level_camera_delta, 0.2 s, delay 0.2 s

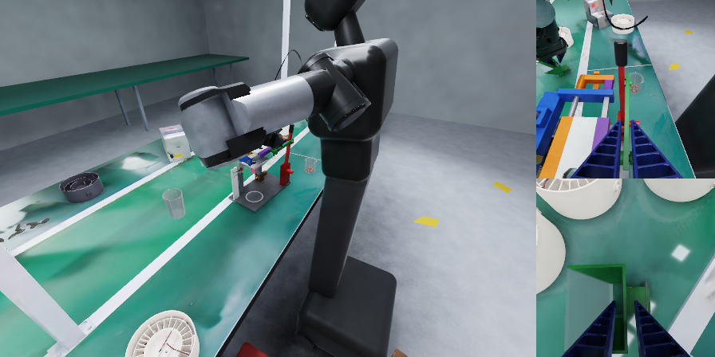R 14 593 1291, -7 86 50, 99 2 12, 24. L 43 401 838, 53 46 71, 81 -2 -59, 13. Camera 644, 0 56 83, 100 0 0

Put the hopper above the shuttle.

R499500499500499500476 L500500500500500500499
